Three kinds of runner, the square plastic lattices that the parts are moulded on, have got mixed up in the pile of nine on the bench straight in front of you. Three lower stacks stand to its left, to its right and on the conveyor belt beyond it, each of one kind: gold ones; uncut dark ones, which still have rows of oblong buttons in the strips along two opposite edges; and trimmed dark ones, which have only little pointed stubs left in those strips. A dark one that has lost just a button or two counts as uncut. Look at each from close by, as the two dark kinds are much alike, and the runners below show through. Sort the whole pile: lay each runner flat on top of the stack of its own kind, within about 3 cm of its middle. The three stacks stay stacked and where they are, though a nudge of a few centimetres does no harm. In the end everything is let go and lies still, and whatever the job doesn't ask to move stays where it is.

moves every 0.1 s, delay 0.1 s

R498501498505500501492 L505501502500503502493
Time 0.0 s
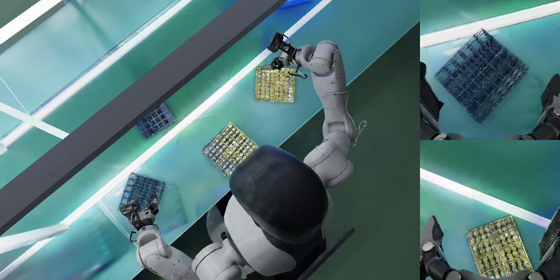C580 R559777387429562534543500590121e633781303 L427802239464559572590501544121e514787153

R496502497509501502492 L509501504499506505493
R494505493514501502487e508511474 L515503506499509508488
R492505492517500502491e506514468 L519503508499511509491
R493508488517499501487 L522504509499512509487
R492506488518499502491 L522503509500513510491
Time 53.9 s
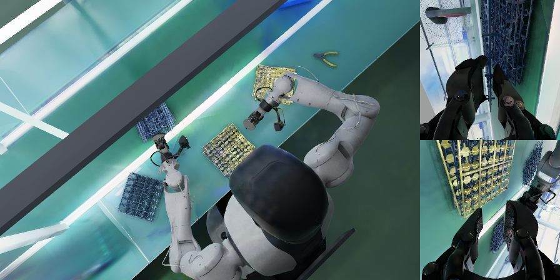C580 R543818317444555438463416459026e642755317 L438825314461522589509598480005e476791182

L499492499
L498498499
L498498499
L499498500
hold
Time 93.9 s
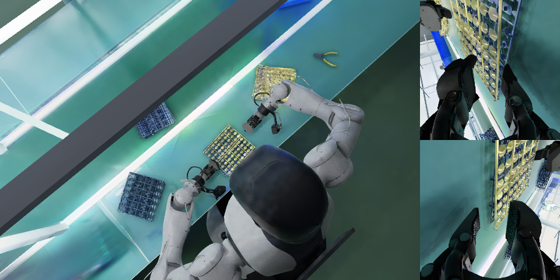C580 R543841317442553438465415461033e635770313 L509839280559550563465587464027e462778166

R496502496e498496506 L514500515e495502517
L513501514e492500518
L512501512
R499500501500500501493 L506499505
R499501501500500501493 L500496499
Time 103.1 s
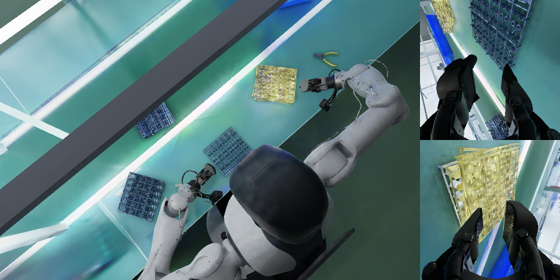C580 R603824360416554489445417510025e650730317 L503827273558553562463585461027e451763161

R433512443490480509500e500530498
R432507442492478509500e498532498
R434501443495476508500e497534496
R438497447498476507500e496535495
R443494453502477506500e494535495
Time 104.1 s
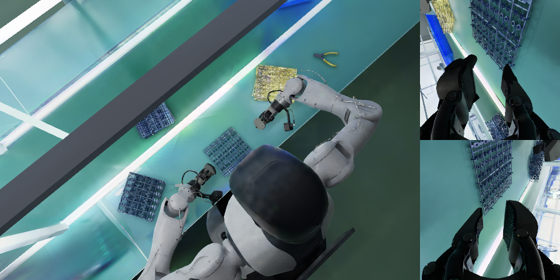C580 R553826318441549436458413472025e645759313 L503827273558553562463585461027e451763161

R473489499511494503500e491519496
R480490501509496503500e493514497
R486492502505498502500e496508498
R493496501e498504499
R497497501
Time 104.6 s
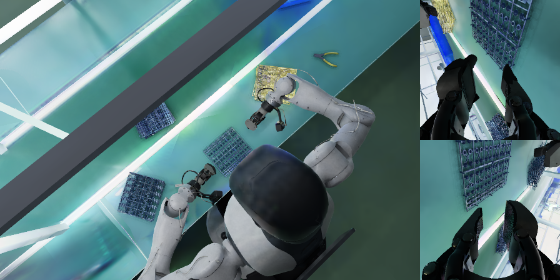C580 R546823318444555438462417460025e642765311 L503827273558553562463585461027e451763161

R498498501
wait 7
R498510493501503500500 L500508502501503499508
R496518487501505500500 L500514504503505497508
R499521482499505499500 L498516506503504497505
R499517485499504499500 L498514505503504497500
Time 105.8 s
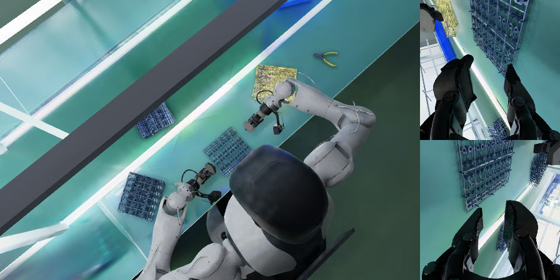C580 R543828315440556443461417460025e643766310 L503830274563549561464587466034e452766163

R499514488499503499500e503496499 L499511504502503498506
R499511490e503495501 L498509503501502499506
R501509492500501500500 L500506502501502499500
R499506495 L499506502501502499500
R501507494500501499500 L500505502
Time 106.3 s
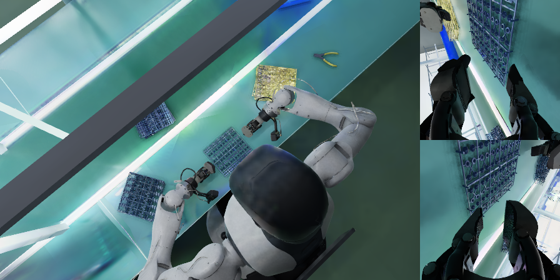C580 R542833311437556446459417462025e644765308 L502835275567545559466589470040e453769167

R500506494 L499504502501501499500
R501507494500502500500 L500503502
R500507495 L500505502501501499500
R501505495 L501503501
R500502497e500496504 L500502501
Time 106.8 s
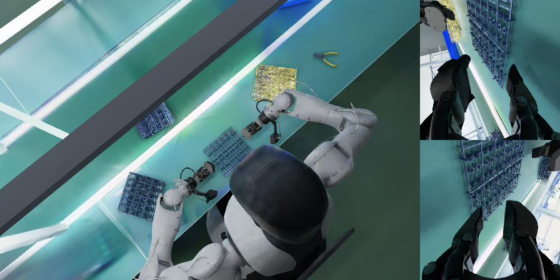C580 R542835310436556447458417462025e645765308 L502836275568543559467590472040e453770168

R501502497e500495504
R502501499
hold
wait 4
R495506495 L500502500
R489511491 L500503500
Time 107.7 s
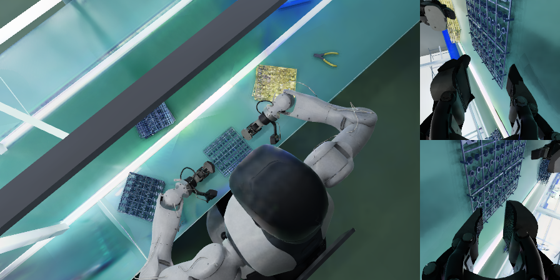C580 R542836308437556447458417462025e644766308 L502836276568543559467590472040e454771168

R489514491 L500503500
R491515494 L500504499
R495514497 L500504499
R497511499e495502504 L501504499
R498506501e497496507 L508502505
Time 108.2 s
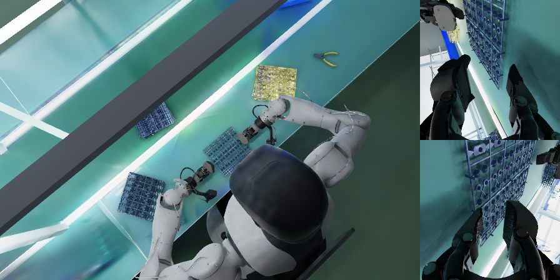C580 R538842305436556447459417463025e642770307 L502838276568543559467590472040e454772170

R501503501 L515501511
R502503502 L517499514
R502503501 L516498514
R501502501 L509499509500500500460e498501509
R501502501 L504499503500501500460e497498505
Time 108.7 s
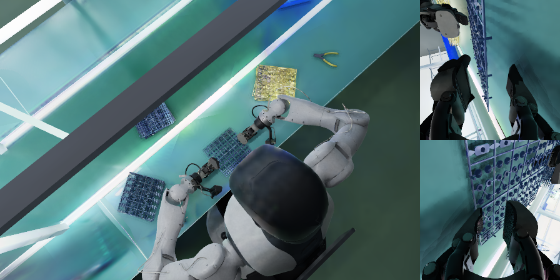C580 R538843305436555447459417463025e641769308 L509838281569543558467590472027e456774173

R501502501 L499500501500500500474
R501502501 L498500500500500500493
R501502501 L498501500500500500494
R501502501 L499501499500500500494
R505494506500499499500 L499491499501499498494
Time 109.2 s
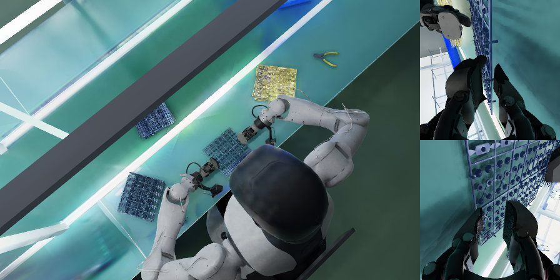C580 R538843306437556446458417463025e641768310 L509837281569543558467590473007e454773173

R508487510500497499500 L499480500503499497494
R509474518500495501500 L500466500506500494494
R509467522500494502500e501480515 L501457500507500492495
R509466525500494502500e501480514 L500457500507500492500
R511468524500494501500 L501457500507501493500
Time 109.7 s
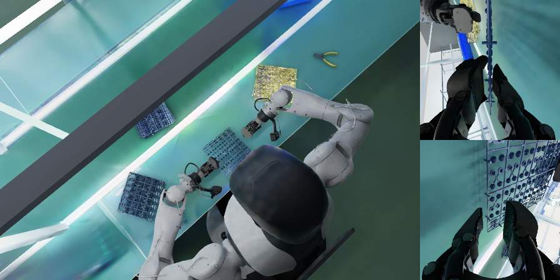C580 R544832313442555440462416461025e642763313 L509822281573530562477595481005e453771170

R505480515501497501500 L501475500504500496500
R499491507 L501491500
R498497500
R498497499 L500498500
R499497500 L500498500
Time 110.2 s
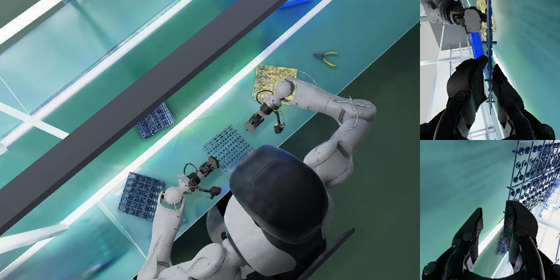C580 R545827316443555439463417459025e642760315 L509816281574526563480597484005e452769168

R499497500
R499498500
R499499499
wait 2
L488499508500494500497
L476499515500487500497
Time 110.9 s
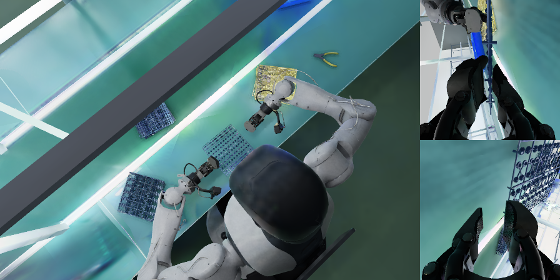C580 R545827316443555439463417459025e642760315 L507815282572525565481597483005e452769167

L469500518500484500497
L469500517500484500497
L477500512500489500497
L478500512500489500497
L472500517500486500497
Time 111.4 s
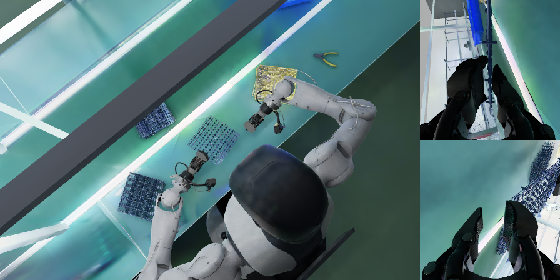C580 R545827316443555439463417459025e642760315 L493815291553525581486597480005e453769166

L478500514500489499497
L478500513500489499497
L472500516499485500497
L477499513500489500497
L480498514501489500497
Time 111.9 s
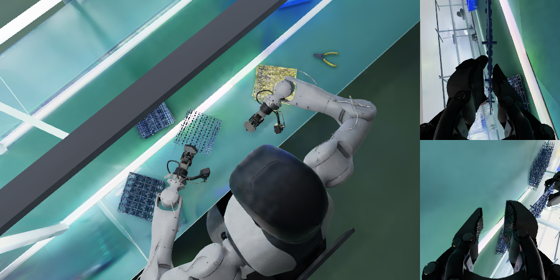C580 R545827316443555439463417459025e642760315 L480814298533525591491597477005e455771166

L472500517500485500497
L479499513500489499497
L478499513500489500497
L472500517500486500497
L478499514500489500497
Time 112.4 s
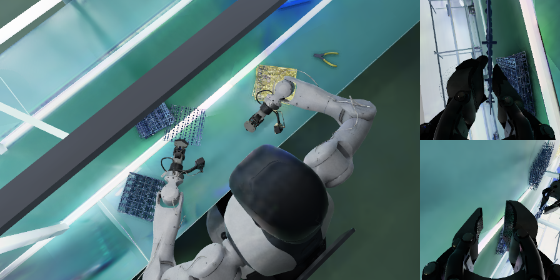C580 R545827316443555439463417459025e642760315 L465814306509525596497597475005e457775169

L478499514500489500497
L471498517501486500497
L477498515501489500497
L478498515500489500497
L472498518500486500497
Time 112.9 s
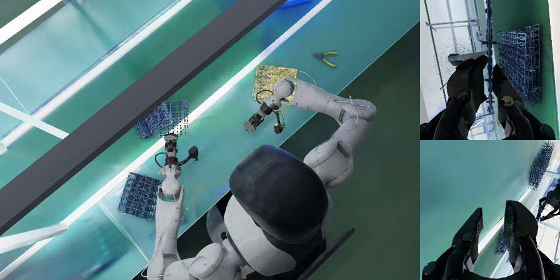C580 R545827316443555439463417459025e642760315 L454814312490525596502597475004e460779174

L478496515501489500497
L478498515501489500497e511512517
L471499517500485500497e513513523
L478498514500488499497
L481506514501490500497
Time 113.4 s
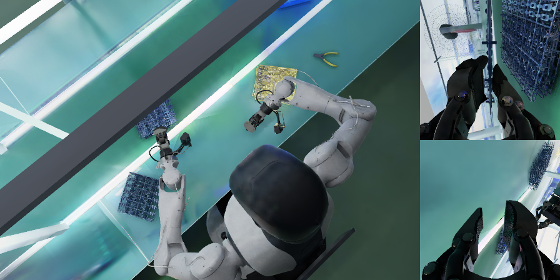C580 R545827316443555439463417459025e642760315 L441813320468524592508597477004e465784183

L476516515501488500497
L485514510500493500497
L494514505500497500497
L496520503
L500518503499500500523
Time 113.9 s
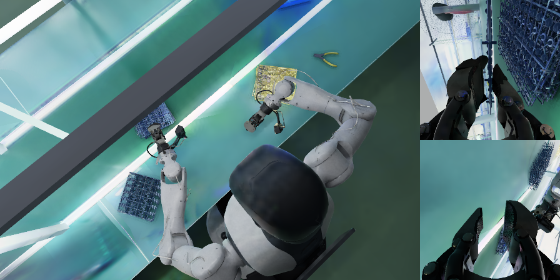C580 R545827316443555439463417459025e642760315 L434821323458523588511597479004e468786191

L501510502499500501523
L502510501496500499518
L503519498492500496500
L508512487491501495500
L512504478491501496500
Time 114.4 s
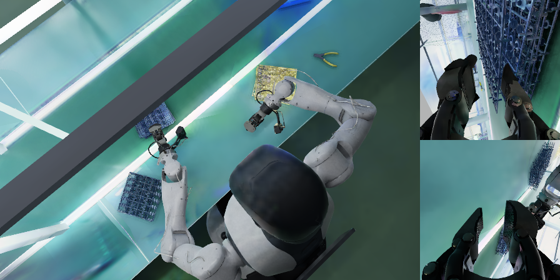C580 R545827316443555439463417459025e642760315 L436829321459534585515594469027e468787190

L512488476493500497500
L512477479494500497500
L507459489496500498500
L502449496497500499500
L500444501499501499500
